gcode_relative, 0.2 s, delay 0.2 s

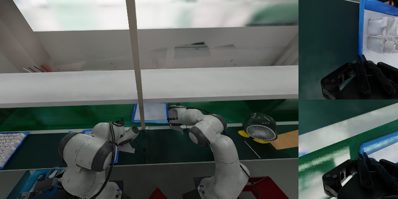R 613 -164 34, 48 30 -82, 12 90 41, 7. L 329 351 61, -3 52 -85, 2 85 52, 6. Camera -100 75 1142, 69 -2 -72, -3 -100 -1

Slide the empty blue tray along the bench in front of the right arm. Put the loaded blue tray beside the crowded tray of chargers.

T1 G91 G1 X-8.5 Y-19.9 Z0.2 A0.0 B-0.2 C-0.9 S0.0
T2 G91 G1 X0.5 Y19.6 Z0.1 A0.0 B0.0 C0.2 S0.3
